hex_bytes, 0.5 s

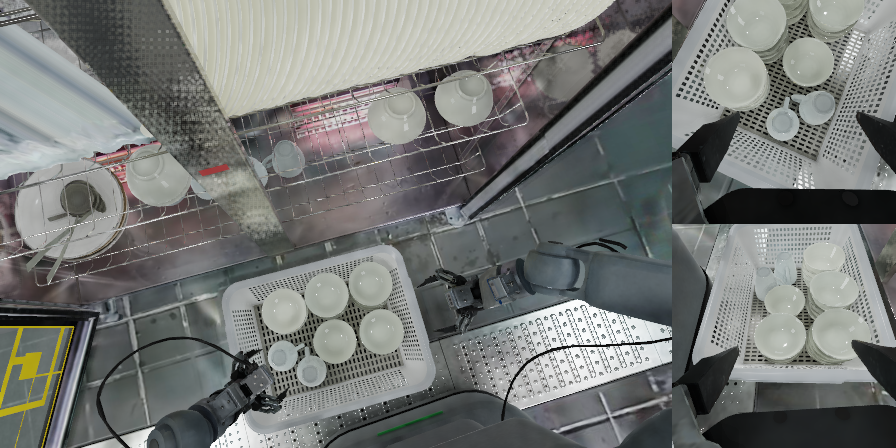R 204 1046 40, -67 70 -22, -31 0 95, 101. L -137 1066 -91, 42 85 32, 62 -1 -78, 101. Camera 1318, 0 98 22, 100 0 0

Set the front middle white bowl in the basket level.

done
